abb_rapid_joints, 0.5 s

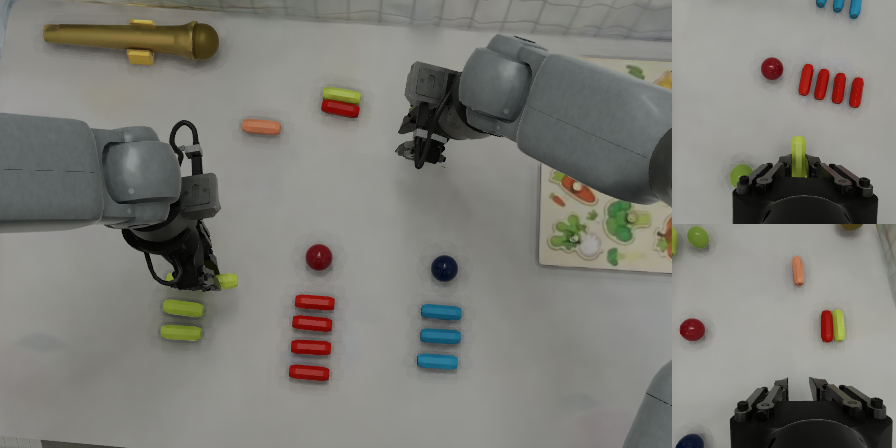R joints 42 69 -118 81 77 -14 -26, 531 -64 85, 8 30 -95, 100 -7 6, 26. L joints -48 -59 124 -105 -78 24 20, 329 153 82, -15 -23 -96, -96 -21 20, 18. Camera 118 -16 1331, 23 2 -97, 9 -100 0
T_ROB_R: MoveAbsJ [42.0,69.5,-117.8,81.1,76.8,-14.3,-26.1], vmax, fine, tool0;
T_ROB_R: g_MoveTo 26.5;
T_ROB_L: MoveAbsJ [-47.8,-58.5,124.3,-105.0,-78.3,24.4,19.8], vmax, fine, tool0;
T_ROB_L: g_MoveTo 17.7;

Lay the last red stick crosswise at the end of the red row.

T_ROB_R: MoveAbsJ [36.4,72.5,-112.0,72.4,76.5,-14.8,-24.0], vmax, fine, tool0;
T_ROB_R: g_MoveTo 27.3;
T_ROB_L: MoveAbsJ [-44.8,-57.5,132.4,-109.8,-64.4,17.7,20.5], vmax, fine, tool0;
T_ROB_L: g_MoveTo 0.0;
